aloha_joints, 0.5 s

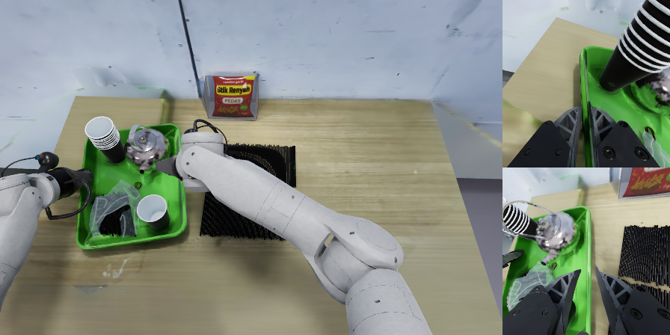R joints -38 -84 22 -73 109 32 -56, 513 139 100, 41 35 -84, 19 -94 -30, 30. L joints 81 -48 -85 -73 -54 43 -3, 526 422 36, 66 -9 -74, 12 -97 23, 10. Camera 98 -47 832, 50 1 -87, 3 -100 0
[1.421, -0.841, -1.487, -1.269, -0.937, 0.750, -0.054, 0.12, -0.656, -1.462, 0.378, -1.279, 1.895, 0.559, -0.986, 0.37]

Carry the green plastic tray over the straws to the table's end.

[1.421, -0.841, -1.487, -1.269, -0.937, 0.750, -0.054, 0.00, -0.639, -1.557, 0.327, -1.022, 1.795, 0.552, -0.788, 0.36]
